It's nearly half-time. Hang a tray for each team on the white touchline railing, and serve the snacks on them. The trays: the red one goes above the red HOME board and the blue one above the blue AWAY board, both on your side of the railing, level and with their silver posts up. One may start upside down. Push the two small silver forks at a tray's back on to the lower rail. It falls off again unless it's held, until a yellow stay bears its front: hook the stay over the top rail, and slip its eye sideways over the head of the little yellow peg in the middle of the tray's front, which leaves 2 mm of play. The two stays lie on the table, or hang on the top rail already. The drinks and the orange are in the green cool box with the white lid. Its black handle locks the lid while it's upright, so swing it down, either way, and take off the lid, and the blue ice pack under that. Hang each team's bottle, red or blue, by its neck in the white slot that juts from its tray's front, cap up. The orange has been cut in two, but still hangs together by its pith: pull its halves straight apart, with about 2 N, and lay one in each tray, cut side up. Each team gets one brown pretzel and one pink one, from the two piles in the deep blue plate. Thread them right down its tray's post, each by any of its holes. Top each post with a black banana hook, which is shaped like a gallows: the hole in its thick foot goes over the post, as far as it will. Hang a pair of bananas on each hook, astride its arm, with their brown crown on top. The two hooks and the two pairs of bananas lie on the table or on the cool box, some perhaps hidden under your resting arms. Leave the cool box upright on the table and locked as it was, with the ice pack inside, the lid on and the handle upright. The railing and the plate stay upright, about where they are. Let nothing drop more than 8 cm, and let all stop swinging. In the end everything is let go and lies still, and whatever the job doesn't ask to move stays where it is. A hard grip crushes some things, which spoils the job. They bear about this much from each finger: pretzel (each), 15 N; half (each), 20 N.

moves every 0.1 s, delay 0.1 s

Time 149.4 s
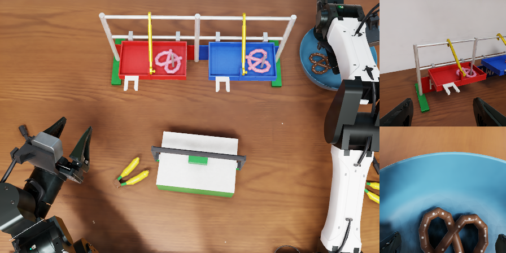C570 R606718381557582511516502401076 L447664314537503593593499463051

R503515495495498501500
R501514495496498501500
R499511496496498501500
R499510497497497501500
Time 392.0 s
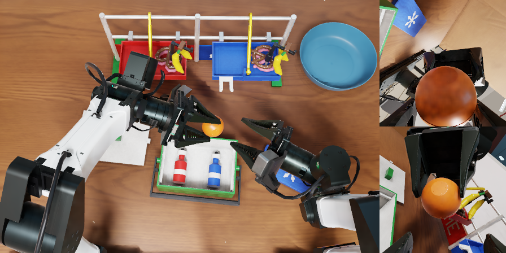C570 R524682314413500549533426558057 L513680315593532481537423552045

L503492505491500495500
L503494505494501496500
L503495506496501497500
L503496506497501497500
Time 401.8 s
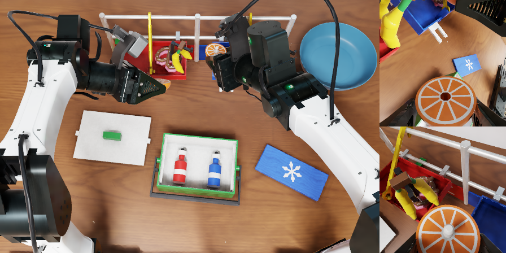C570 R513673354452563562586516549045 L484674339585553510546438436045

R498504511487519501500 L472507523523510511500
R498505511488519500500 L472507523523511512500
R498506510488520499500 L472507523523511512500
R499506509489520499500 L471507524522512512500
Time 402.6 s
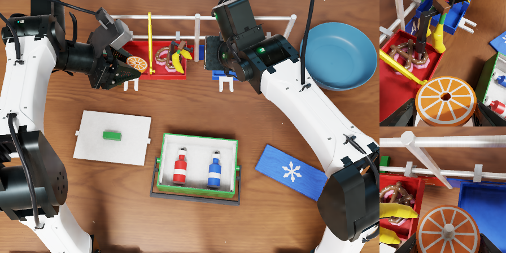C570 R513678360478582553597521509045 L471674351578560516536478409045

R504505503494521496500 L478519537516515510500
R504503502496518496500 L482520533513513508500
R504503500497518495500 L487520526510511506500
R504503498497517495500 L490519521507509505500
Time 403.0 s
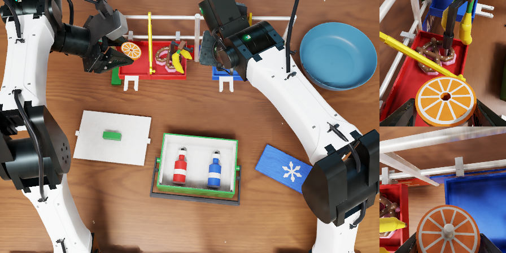C570 R515681361492587548598516488045 L468677361577563514523494403045

R504503498498515495500 L492518517504507504500
R504502499499513495500 L494518514502506503500
R505502498499514494500 L494514510501504502500
R505502497498515493500 L493512507501502502500
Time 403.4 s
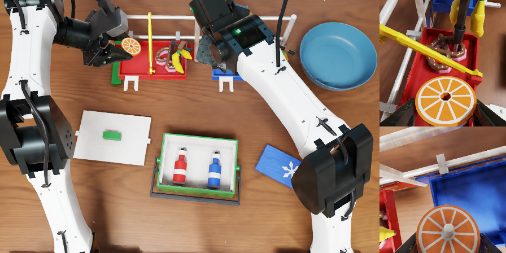C570 R517682361503590545596510474045 L467680365577563511516497401045

R505503496499516493500 L493509506
R506502497500518491500 L493508505
R508501496501519490500 L493508505
R505499499503515492500 L493509505
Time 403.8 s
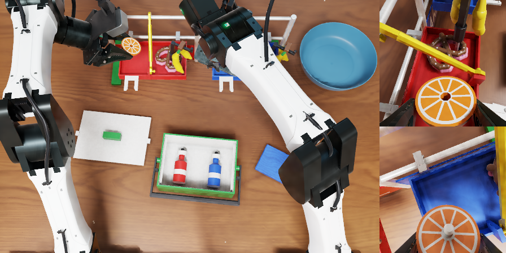C570 R519683360516591538591501460045 L467680365577563511515499401045

R502499500504510495500 L495509503
R501497499503506496500 L496507501
R501498498502503497500 L497503501
R500499498502502497500 L497500501
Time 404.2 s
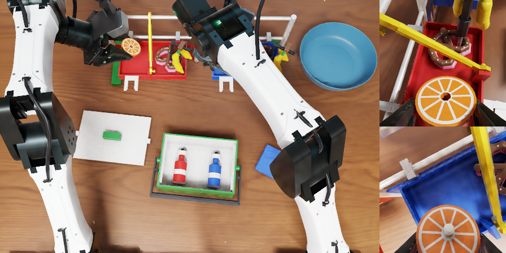C570 R520683360523590538587498451045 L467683366576564510514498401045

R499500498501501497500 L498500501
R499501498
R500501498
hold
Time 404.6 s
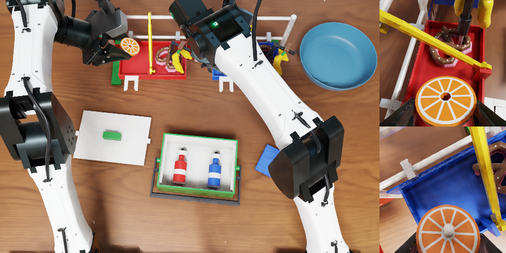C570 R520683360525589539586497450045 L466683366576564510515499401045

hold
hold
hold
hold
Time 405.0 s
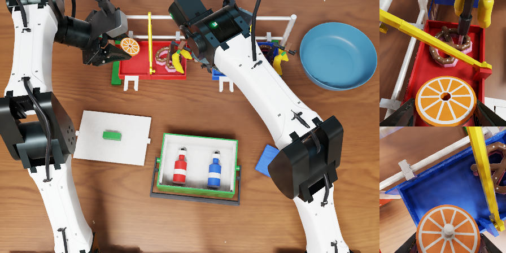C570 R520683360526588539586497449045 L466683366576564510515499401045

R502507502 L500506500501500500500
R504513504500501500500 L500512500
R505514502 L500512497500500501500
R507515501 L502511496
R507514502 L504509496
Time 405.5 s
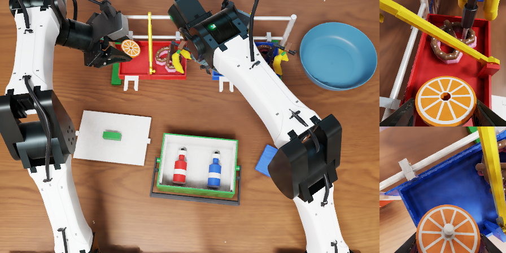C570 R519686360526588539586497449045 L466687367575565511515500401045

R507514502 L505508496
R507510501 L505503495
R508508501 L505501495
R508509502 L506502496
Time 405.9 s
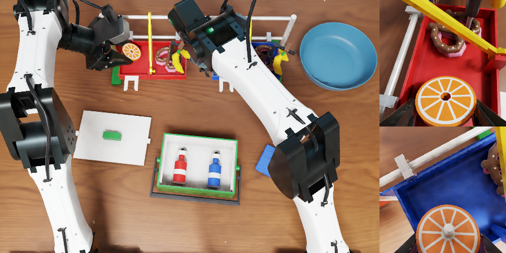C570 R519689361526588539586498449045 L466690367575565511515500401045

R509511502 L506502495
R510510503 L507501495
R510509503 L508500495
R510507501 L508497495
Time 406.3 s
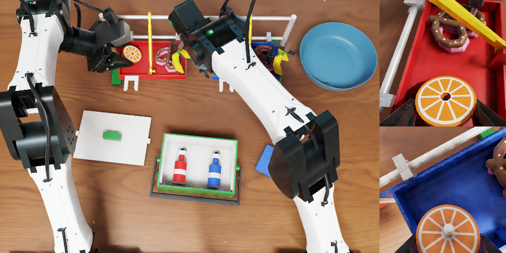C570 R519691362526588540586498449045 L466693368575565512515500401045

R509506500 L507497494
R508505500 L506496493
R508503501 L506497493
R508503501 L506496493
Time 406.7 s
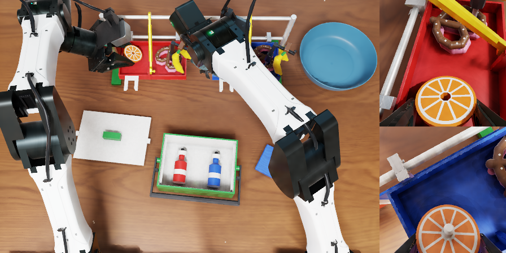C570 R520692362526588539586498449045 L466693368576564512515501401045

R508503501 L506496493
R506502500 L505496495
R503499500 L503496497
R500497499 L501496499
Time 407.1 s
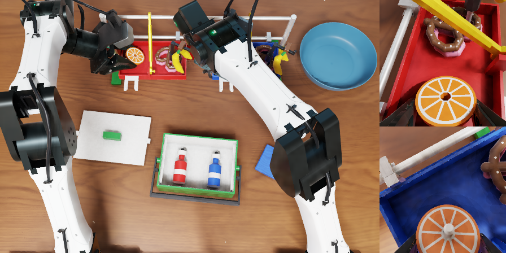C570 R522694362527588538586496449045 L468694366575565511515499401045

R499497500 L500495500
R499497500 L500495501
R499496500 L500496501
R499496500 L500497501
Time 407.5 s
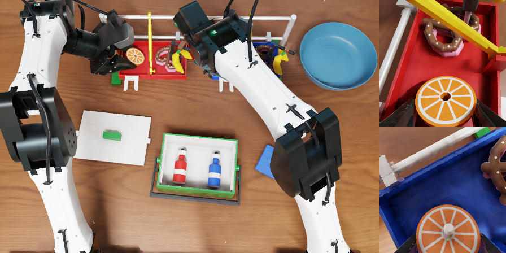C570 R522694362527588538586495449045 L467693366575566511515499401045

R499496500 L501497501
R499496500 L500498501
R500496500 L500498501
R500496500 L500498501
R500496500 L500498501
R500496500 L501498501
R500497500 L500498501
R500498500 L500498501
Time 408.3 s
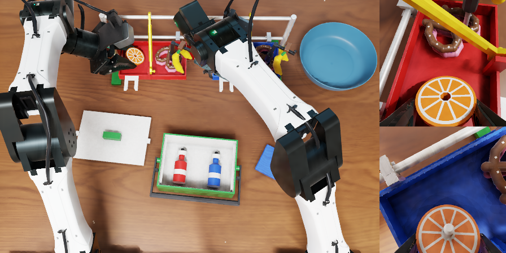C570 R522694362526589538586496449045 L467693366575566511515499401045

L500498501
L501498501
L500498501
hold
